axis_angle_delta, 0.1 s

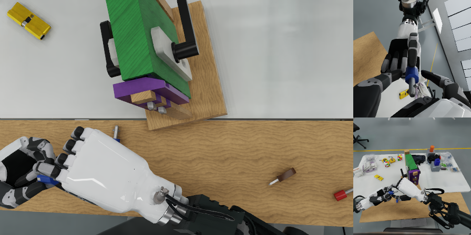R 252 129 306, -7 93 -36, 41 35 84, 28, tips -3 111 204, -4 160 210, -13 120 143, -34 125 144, -52 130 146. L 252 130 306, -5 -87 49, 90 -24 -35, 18, tips 11 116 205, 12 155 209, 20 119 144, 41 125 145, 59 131 146. Camera 317 -162 859, 6 22 -97, 12 -97 -21

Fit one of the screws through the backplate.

right position: 0.0 -0.6 0.2; gripper: 3.6; thumb: 0.0 0.1 0.0; index: 0.0 -0.1 0.0
left position: 0.0 0.0 0.0; rotation: -0.33 -0.25 0.91 0.1; gripper: 0.0; thumb: 0.0 -0.1 0.0; index: 0.0 0.0 0.0; middle: 0.0 0.0 0.0
